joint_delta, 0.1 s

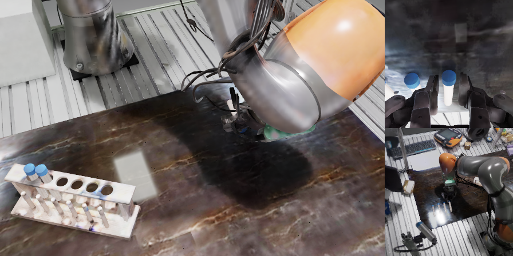R joints 10 55 16 -74 2 78 31, 437 231 23, -49 8 -87, -16 -99 0, 27. Camera 866 -88 607, -60 27 -75, 41 91 0

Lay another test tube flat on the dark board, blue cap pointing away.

R499489502500501511502511
